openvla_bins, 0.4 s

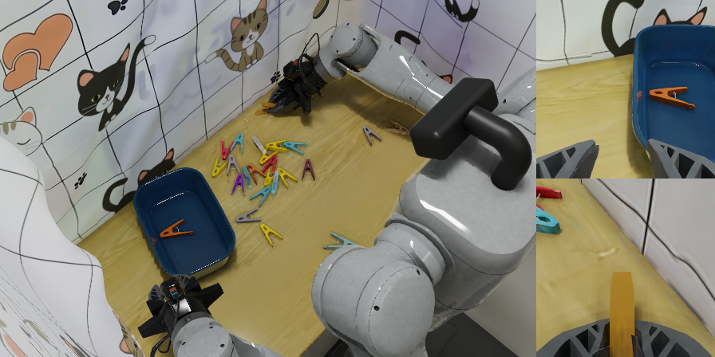R 14 -175 1375, -73 47 50, -22 -85 48, 12. L -182 192 1006, -42 -31 85, 86 -44 26, 30. Camera 1102, 0 -51 -86

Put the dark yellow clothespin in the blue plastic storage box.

115 125 92 129 123 127 0 128 128 128 128 128 128 96
